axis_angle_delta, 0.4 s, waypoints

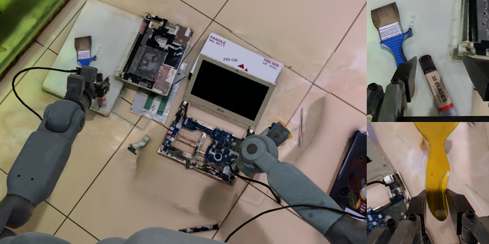R 438 -160 67, 27 -16 -95, -55 -84 -2, 25. L 537 390 102, 68 2 -73, 2 -100 -1, 55. Camera 97 15 1467, 25 6 -97, 23 -97 0

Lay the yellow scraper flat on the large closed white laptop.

right position: -1.4 1.2 4.4; rotation: 0.03 -0.08 1.00 26.7; gripper: 0.9
left position: -3.0 -5.2 2.1; rotation: 0.04 0.08 -1.00 14.6; gripper: 5.4
